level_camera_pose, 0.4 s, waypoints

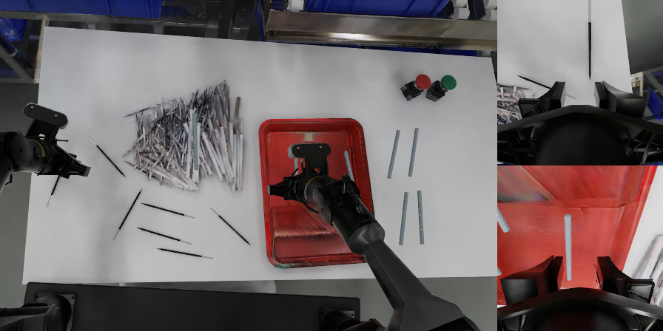R 219 792 143, -3 96 28, -100 -1 -8, 39. L -283 795 182, 6 98 18, -95 0 31, 40. Camera 863, 13 97 22, 99 -14 0
R555698286497596528400499492039 L429699295506598518405500531040

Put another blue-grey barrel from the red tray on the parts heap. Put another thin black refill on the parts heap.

R561704283501597526400502496040 L425705293507598517403503523040
